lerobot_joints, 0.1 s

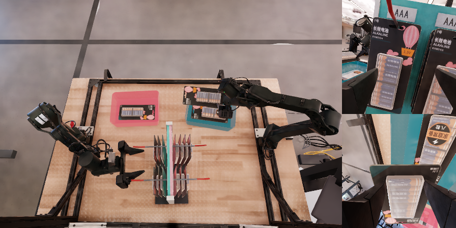R joints -27 70 49 -39 17 147, 184 -219 152, 49 31 -82, -87 8 -49, 50. L joints -43 91 22 81 -51 -1, -137 122 227, 15 -98 15, -98 -12 19, 79. Camera -312 -7 1026, 42 2 -91, 1 -100 -1
{"right_j1.pos": -27.2, "right_j2.pos": 69.7, "right_j3.pos": 49.4, "right_j4.pos": -38.8, "right_j5.pos": 16.8, "right_j6.pos": 147.1, "right_grip.pos": 63, "left_j1.pos": -42.9, "left_j2.pos": 91.2, "left_j3.pos": 22.3, "left_j4.pos": 81.1, "left_j5.pos": -51.3, "left_j6.pos": -1.5, "left_grip.pos": 99}

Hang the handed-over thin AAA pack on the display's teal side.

{"right_j1.pos": -25.4, "right_j2.pos": 70.3, "right_j3.pos": 49.5, "right_j4.pos": -37.2, "right_j5.pos": 19.9, "right_j6.pos": 146.7, "right_grip.pos": 10, "left_j1.pos": -41.1, "left_j2.pos": 88.7, "left_j3.pos": 20.8, "left_j4.pos": 79.5, "left_j5.pos": -50.9, "left_j6.pos": -4.0, "left_grip.pos": 100}
